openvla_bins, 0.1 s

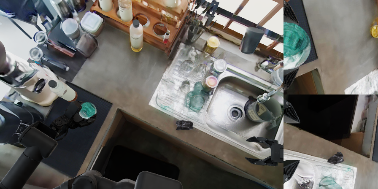R 488 249 1036, -70 5 71, 15 -97 21, 74. L -265 75 1137, 41 -29 86, 74 65 -13, 85. Camera 1253, 0 -20 -98

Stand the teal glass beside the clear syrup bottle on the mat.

128 128 128 128 128 128 179 107 128 128 129 127 123 104
